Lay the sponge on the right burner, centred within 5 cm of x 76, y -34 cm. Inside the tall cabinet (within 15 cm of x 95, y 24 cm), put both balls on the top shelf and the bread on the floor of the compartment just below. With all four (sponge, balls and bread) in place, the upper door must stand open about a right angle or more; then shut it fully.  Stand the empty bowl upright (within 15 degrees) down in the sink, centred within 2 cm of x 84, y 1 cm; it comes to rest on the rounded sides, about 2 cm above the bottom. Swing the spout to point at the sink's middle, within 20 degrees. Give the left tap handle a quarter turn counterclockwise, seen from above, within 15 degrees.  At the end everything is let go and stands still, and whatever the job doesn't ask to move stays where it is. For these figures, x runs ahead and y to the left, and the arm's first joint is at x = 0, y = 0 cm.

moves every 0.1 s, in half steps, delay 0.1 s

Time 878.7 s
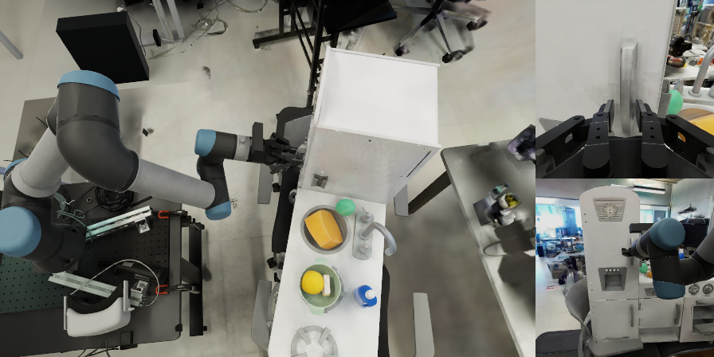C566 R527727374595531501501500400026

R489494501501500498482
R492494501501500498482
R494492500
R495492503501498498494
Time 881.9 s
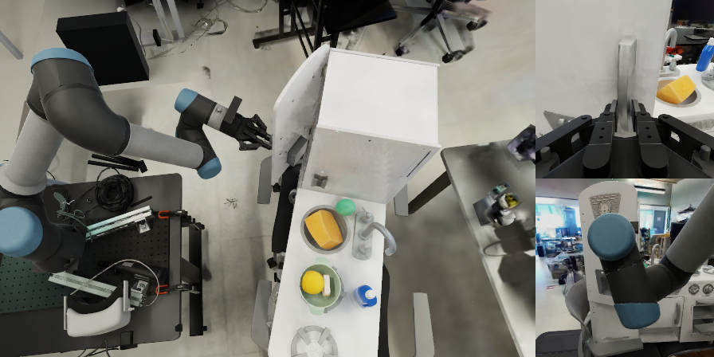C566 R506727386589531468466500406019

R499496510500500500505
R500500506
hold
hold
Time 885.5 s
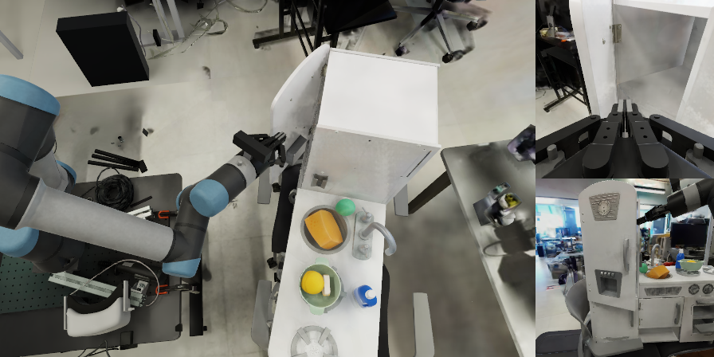C566 R513692372555534576581500441001

R508494499
R504498498
hold
hold
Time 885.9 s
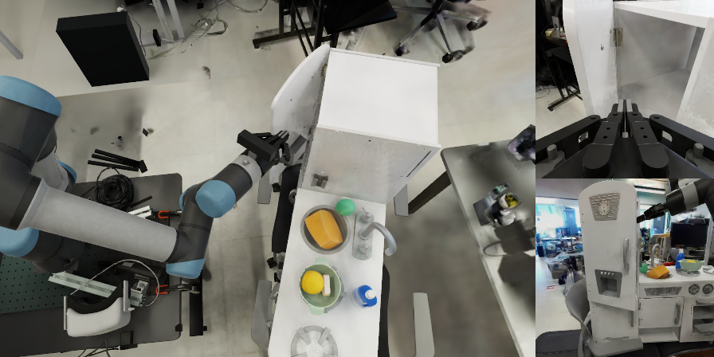C566 R514692373554534577582500443001

hold
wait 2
R492500512
R486502522
R481502531
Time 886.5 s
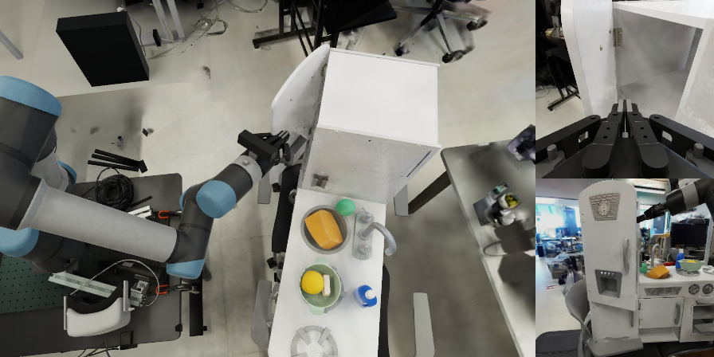C566 R514692373554534577582500442001

R475502539
R473500540
R472498542
R471496543
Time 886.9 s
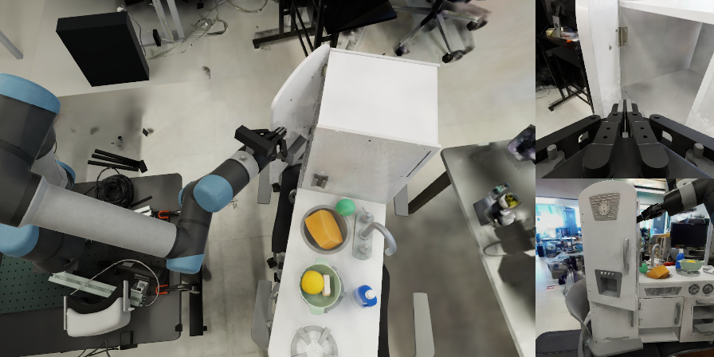C566 R512692376554535577582500442001

R471496543
R471496546
R471496543
R472496545
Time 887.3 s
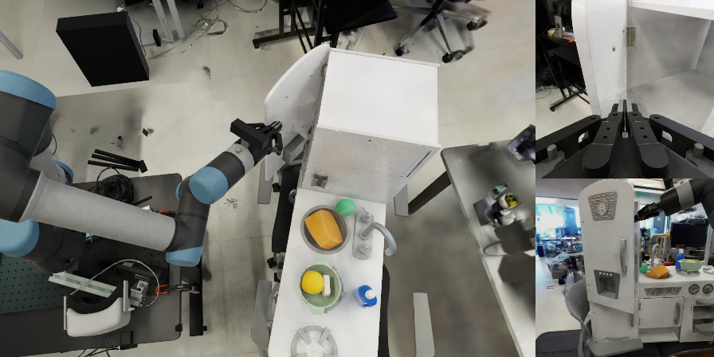C566 R509692381554535577582500442001

R471494543
R470494545
R470494545
R471496543
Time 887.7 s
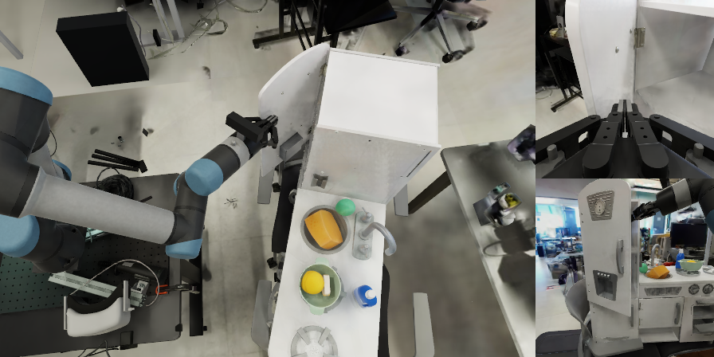C566 R506692386554535577582500442001

R474496546
R478496547
R481496550
R483494551
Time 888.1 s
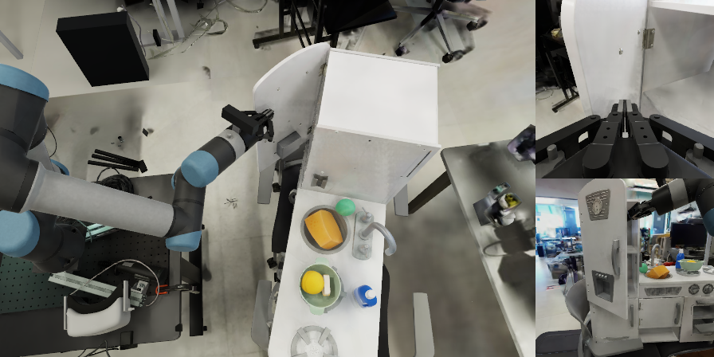C566 R503692391554535577582500442001

R486496541
R489496541
R489498541
R488498545
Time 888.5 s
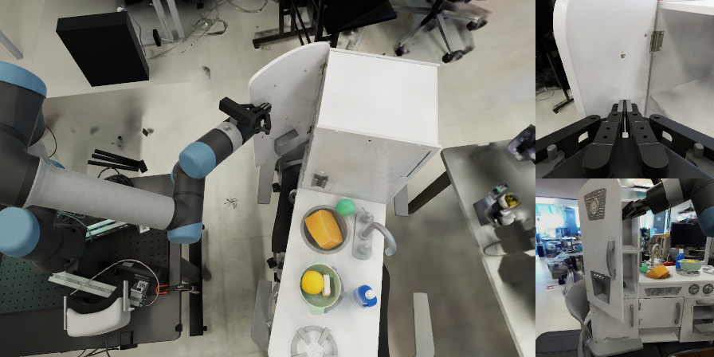C566 R502692396554535577582500442001

R488498548
R490498539
R492498540
R491498542
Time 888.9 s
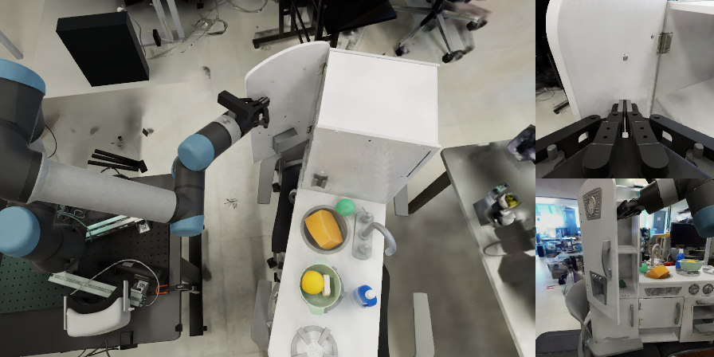C566 R501692401554535577582500442001

R491498545
R490498549
R490498539
R495500540
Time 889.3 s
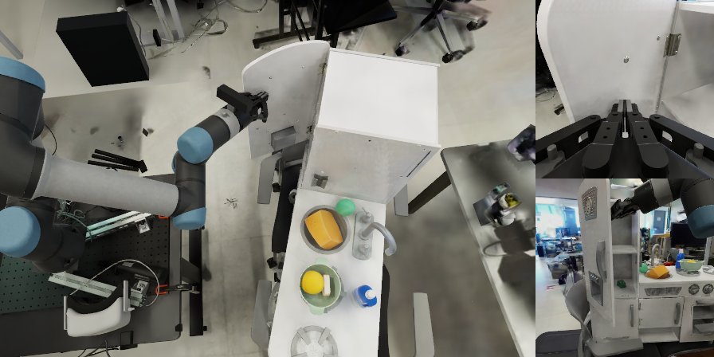C566 R500692406554535577582500442001

R496500541
R498500546
R500498550
R500498552
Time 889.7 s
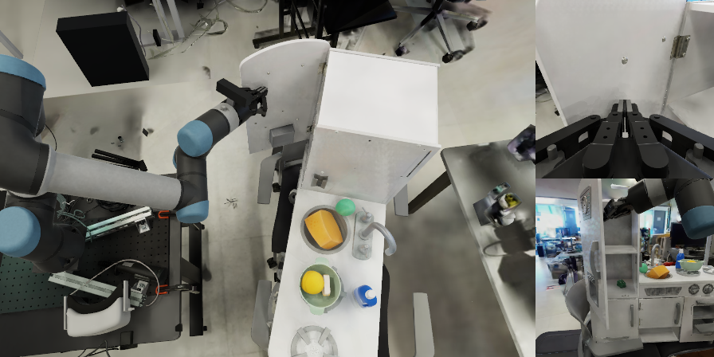C566 R499692411554535577582500442001

R501498545
R501498545
R500498547
R500498550
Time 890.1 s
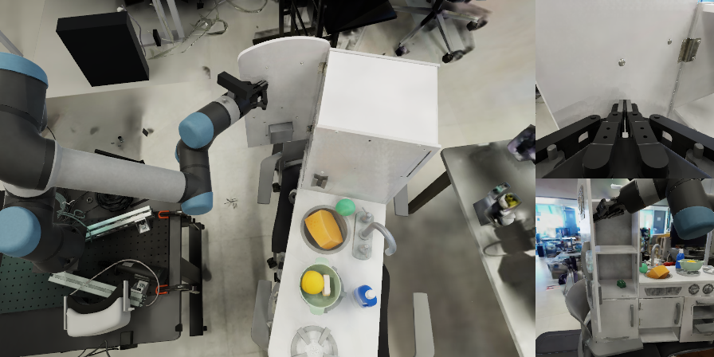C566 R500692416554535577582500442001

R501498551
R500498552
R501498545
R501498545
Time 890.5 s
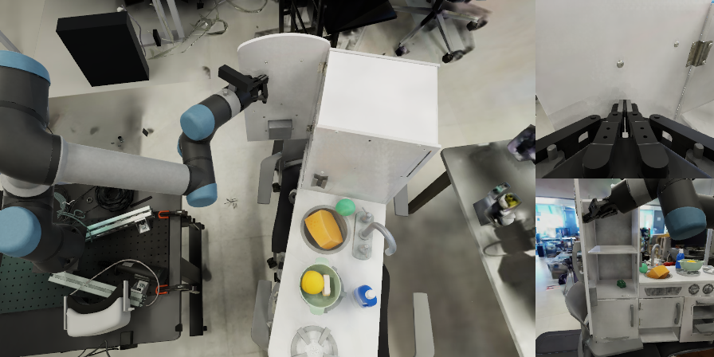C566 R500692421554535577582500442001

R504498545
R507500548
R507500551
R508500552
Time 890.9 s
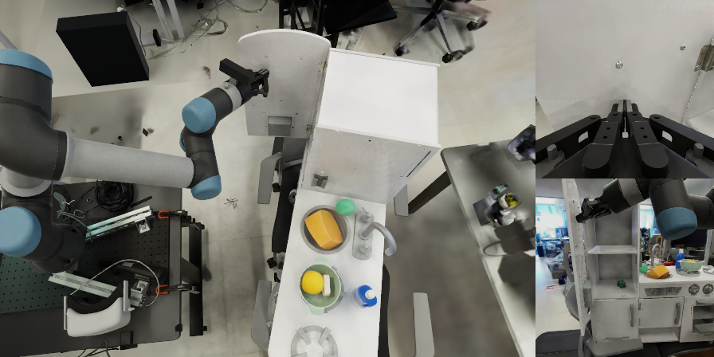C566 R500692426554535577582500442001

R506500542
R506500539
R506500536
R492476509500500500514
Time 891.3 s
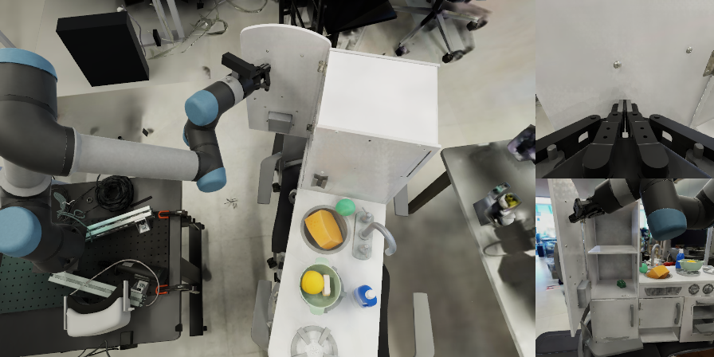C566 R501692431554534577582500442001

R477454483500498500507
R477430438493494499540
R479412401488490498540
R485402372484486497540
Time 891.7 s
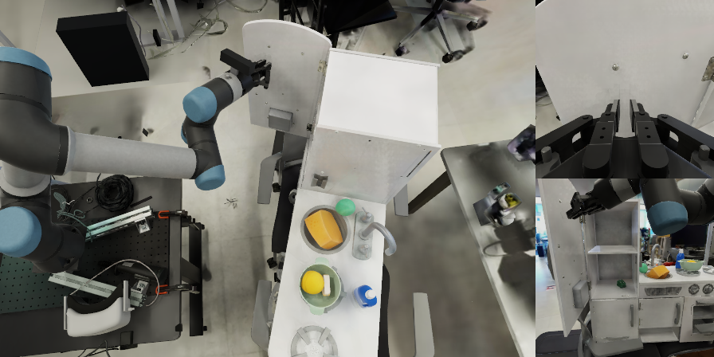C566 R500688430554535577582499443011

R491398356480484496540
R492396349479482497540
R494418384484486497537
R493418381483486499523
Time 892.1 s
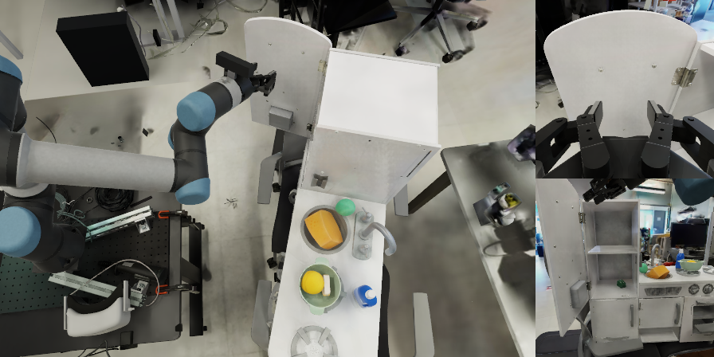C566 R500677414549541577585494448051

R496416378481484497525
R496408366479482497513
R497398356475480495500
R495418385480484496500
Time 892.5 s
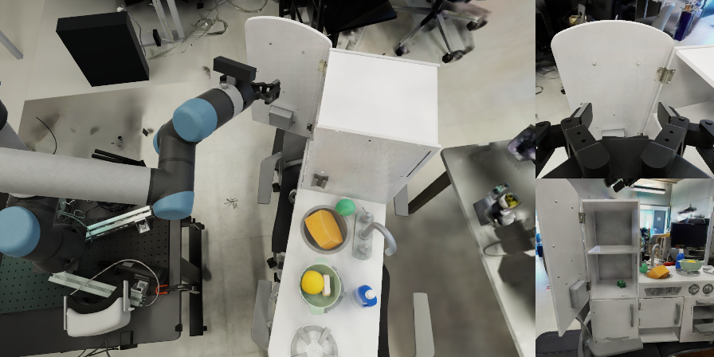C566 R500668399544547576589490455074

R495414383480482496500
R495416385477480496500
R495414380474478496500
R495430407480482496500
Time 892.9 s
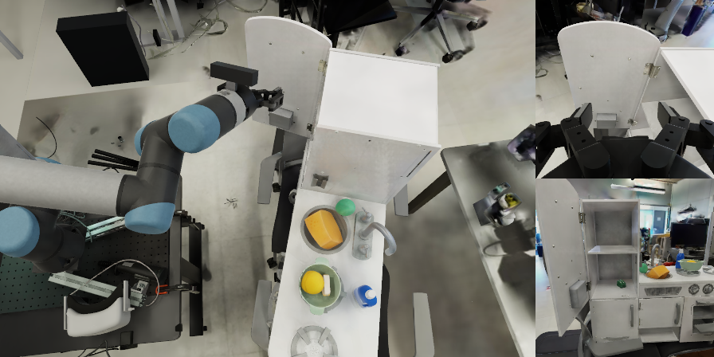C566 R500658384539553575592485463074

R493448437487488497500
R493466465493494496500
R493480484
R495486493
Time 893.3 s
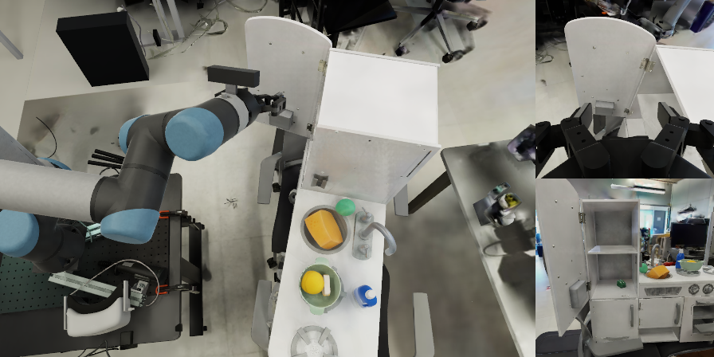C566 R500652375535558573593482469074

R497490497
R497492500
R497494500
hold
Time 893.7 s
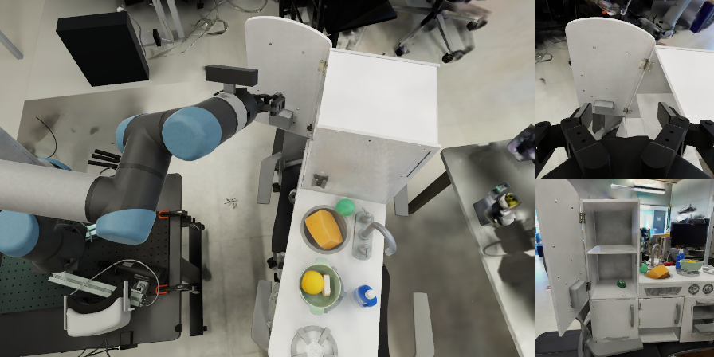C566 R499651374536558573593481469074

hold
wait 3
R512518495496498499500
R539558476485496495500
R581618445468492488500
